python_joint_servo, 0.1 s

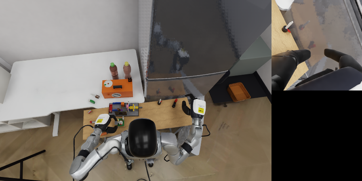R joints 25 -16 -52 -20 -24 -27 21, 283 -313 222, 77 39 -51, 64 -35 69, 29, tips -19 101 187, -19 143 196, -18 101 111, -38 101 107, -57 105 101. L joints 74 64 18 -34 12 -15 10, 166 162 96, 9 -68 -73, 100 5 7, 29, tips 10 99 190, 12 144 195, 12 102 112, 31 108 109, 50 113 101. Camera -112 24 1120, 46 -1 -89, -3 -100 -1
right.servo_j([0.436, -0.284, -0.911, -0.351, -0.422, -0.476, 0.369])
right.gripper.move(0.029)
right.move_thumb(-0.019, 0.101, 0.187)
right.move_index(-0.019, 0.143, 0.196)
right.move_middle(-0.018, 0.101, 0.111)
right.move_ring(-0.038, 0.101, 0.107)
right.move_little(-0.057, 0.105, 0.101)
left.servo_j([1.285, 1.113, 0.306, -0.586, 0.212, -0.270, 0.170])
left.gripper.move(0.029)
left.move_thumb(0.010, 0.099, 0.190)
left.move_index(0.012, 0.144, 0.195)
left.move_middle(0.012, 0.102, 0.112)
left.move_ring(0.031, 0.108, 0.109)
left.move_little(0.050, 0.113, 0.101)

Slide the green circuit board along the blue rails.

right.gripper.move(0.035)
right.move_thumb(-0.019, 0.102, 0.187)
left.servo_j([1.306, 1.161, 0.454, -0.479, 0.083, -0.381, 0.110])
left.gripper.move(0.000)
left.move_index(0.012, 0.143, 0.195)
